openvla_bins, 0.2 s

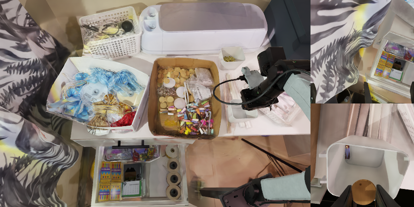R 329 7 708, -1 34 94, 98 -19 8, 25. L -391 193 417, -18 -7 98, 92 -36 15, 98. Camera 776, 0 -39 -92

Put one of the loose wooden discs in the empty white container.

129 137 143 124 129 129 57 128 128 128 128 128 128 255
